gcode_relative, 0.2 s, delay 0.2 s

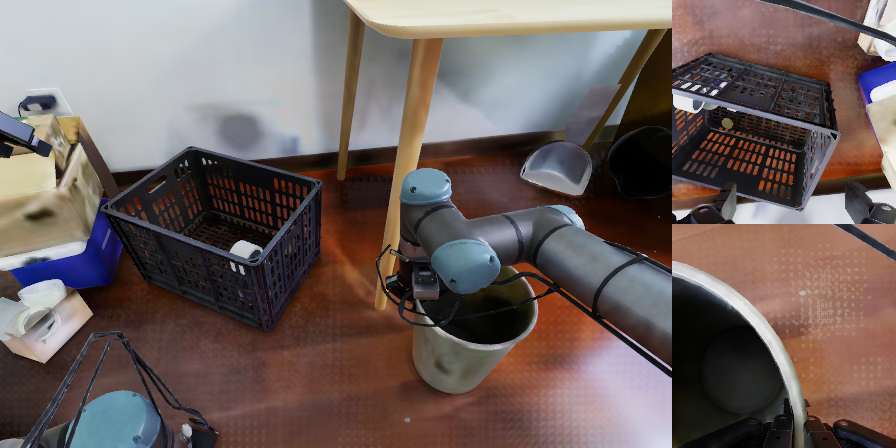R 359 -68 220, 2 -10 -99, -17 98 -10, 5. L 284 636 525, 52 -13 -84, -2 99 -17, 88. Camera -109 -14 850, 72 18 -67, 25 -97 0

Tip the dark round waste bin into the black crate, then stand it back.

T1 G91 G1 X-0.2 Y0.3 Z-0.1 A0.0 B0.0 C0.0 S0.3
